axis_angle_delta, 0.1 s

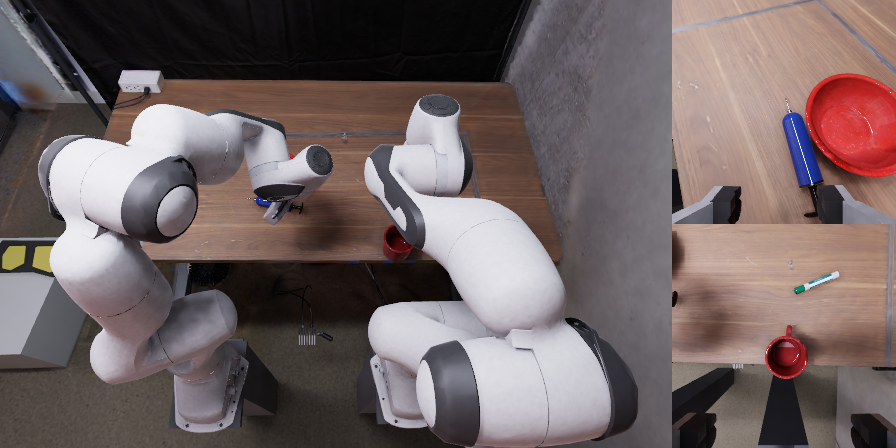R 323 -243 309, -2 -2 -100, 1 -100 1, 78. L 421 77 149, 23 39 -89, 89 -45 4, 45. Camera -179 -43 1112, 47 -2 -88, -2 -100 2

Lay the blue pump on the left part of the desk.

left position: 2.3 -3.5 -4.5; rotation: 0.24 -0.38 0.89 13.7; gripper: 4.5
